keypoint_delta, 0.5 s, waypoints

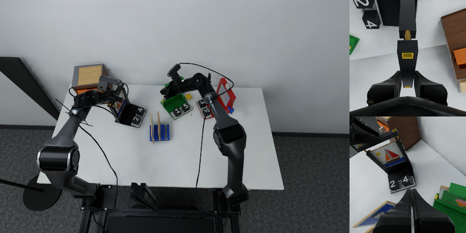R -47 786 555, -74 64 22, 48 27 84, 0. L -282 800 550, 20 75 64, -95 0 30, 19. Camera 1001, 1 88 47, 100 -1 0

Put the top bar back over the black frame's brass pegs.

R500500500500499500500500500 L501517500518501495481500506
